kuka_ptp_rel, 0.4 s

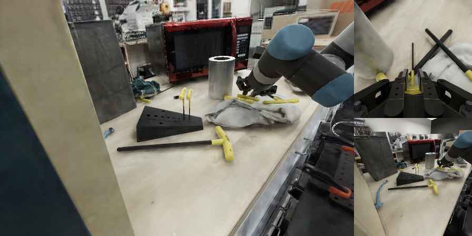R joints -175 -69 127 -180 -126 63, 547 42 42, 48 -54 -69, -85 -46 -24, 18. Camera 295 643 293, 65 -59 -49, -70 -71 -7

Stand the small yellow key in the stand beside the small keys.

PTP_REL {A1 -0.05, A2 0.00, A3 0.04, A4 -0.06, A5 0.04, A6 -0.04}
GRIP(0.0)
